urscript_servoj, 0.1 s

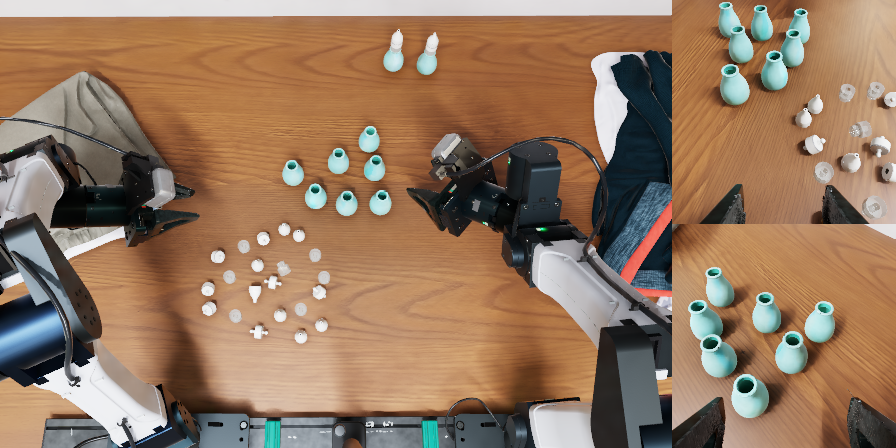R joints 5 88 39 10 -37 -25, 367 -112 130, 56 65 -51, 76 -65 -1, 59. L joints 25 112 72 -69 58 111, 325 241 131, 21 -84 -50, -97 -24 1, 38. Camera 24 30 908, 33 -1 -94, 0 -100 1
servoj([0.0939, 1.5434, 0.6806, 0.1735, -0.6472, -0.4394]) # right
rq_move(98) # right
servoj([0.4360, 1.9492, 1.2581, -1.2079, 1.0197, 1.9342]) # left
rq_move(154) # left

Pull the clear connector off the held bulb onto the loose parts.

halt
